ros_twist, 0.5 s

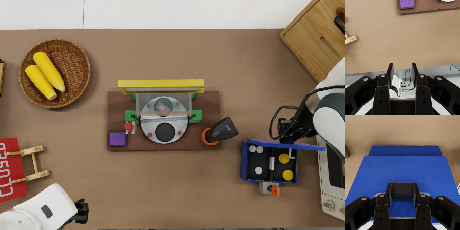R 498 -350 156, -44 10 -89, -10 -99 -6, 35. L 342 264 303, 0 0 -100, -11 -99 0, 35. Camera 484 11 870, 13 1 -99, -1 -100 -1

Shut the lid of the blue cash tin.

right_twist: {linear: {x: -0.072, y: 0.007, z: -0.020}, angular: {x: -0.06, y: -0.72, z: -0.01}}
right_gripper: {position: 0.000}
left_twist: {linear: {x: 0.000, y: 0.000, z: 0.000}, angular: {x: 0.00, y: 0.00, z: 0.00}}
left_gripper: {position: 0.035}
